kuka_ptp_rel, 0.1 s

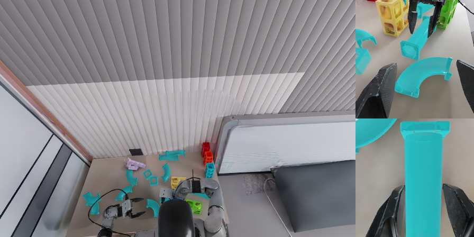R joints -70 -25 70 -10 83 66 -17, 207 40 35, 7 37 -93, 97 -23 -1, 38. L joints 11 72 -13 14 -55 -34 -79, 176 193 95, 19 -93 -31, -98 -20 0, 59. Camera -47 -11 1051, 66 -4 -75, -10 -99 -3

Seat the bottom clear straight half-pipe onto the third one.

R: PTP_REL {A1 0.07, A2 0.05, A3 0.04, A4 0.11, A5 0.16, A6 0.01, A7 -0.12}
R: GRIP(0.0)
L: GRIP(60.3)
